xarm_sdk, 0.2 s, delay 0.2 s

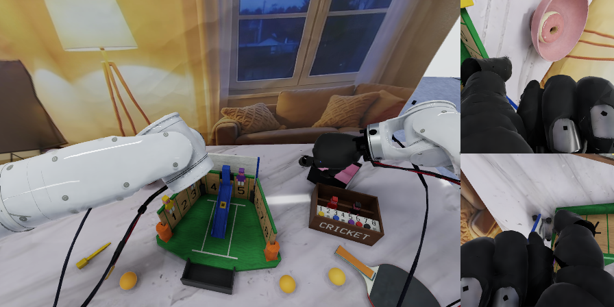R 544 -236 195, 11 2 -99, -73 -68 -9, 29, tips -57 -111 190, -46 -149 201, -50 -116 104, -25 -109 113, -14 -106 107. L 546 132 221, 10 39 -92, 99 -4 9, 30, tips -22 119 208, -9 146 209, -23 116 122, -2 109 119, 11 106 111. Camera 164 -9 619, 72 1 -69, 0 -100 -2
right.set_servo_cartesian([543.6, -235.5, 194.9, -174.7, -3.3, -47.3])
right.set_gripper_position(262)
right.move_thumb(-56.9, -111.3, 190.5)
right.move_index(-45.8, -149.4, 201.4)
right.move_middle(-49.9, -116.0, 103.8)
right.move_ring(-25.5, -108.8, 112.9)
right.move_little(-14.1, -106.5, 107.4)
left.set_servo_cartesian([545.6, 132.0, 220.5, 174.2, -22.9, 90.0])
left.set_gripper_position(264)
left.move_thumb(-21.9, 118.5, 208.5)
left.move_index(-9.1, 145.6, 208.5)
left.move_middle(-23.3, 116.4, 121.8)
left.move_ring(-2.4, 109.5, 119.3)
left.move_little(11.2, 106.1, 111.4)

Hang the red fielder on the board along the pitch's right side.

right.set_servo_cartesian([538.4, -275.4, 163.8, -177.2, -7.2, -38.4])
right.set_gripper_position(291)
right.move_thumb(-56.8, -111.3, 190.4)
right.move_index(-45.6, -149.1, 201.2)
left.set_servo_cartesian([545.5, 132.0, 220.4, 174.2, -22.9, 90.0])
left.set_gripper_position(289)
left.move_thumb(-21.5, 118.6, 208.4)
left.move_index(-8.8, 145.0, 208.1)
